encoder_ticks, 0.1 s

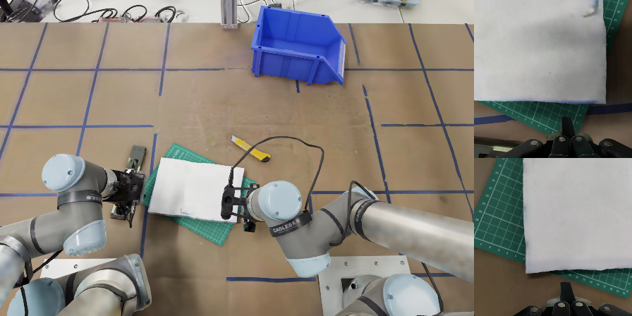R joints 122 -90 148 -165 -88 -51, 252 -51 46, 23 18 -96, 97 -14 21, 0. L joints -73 -68 -157 -39 75 115, 294 248 47, 17 -23 -96, -97 13 -21, 0. Camera -8 -13 916, 43 -2 -90, -1 -100 1
3431,1021,3732,167,1046,1466,0,1216,1276,264,1599,2900,3356,0

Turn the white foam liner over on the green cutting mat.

3433,1029,3735,158,1045,1466,0,1213,1262,259,1616,2900,3359,0
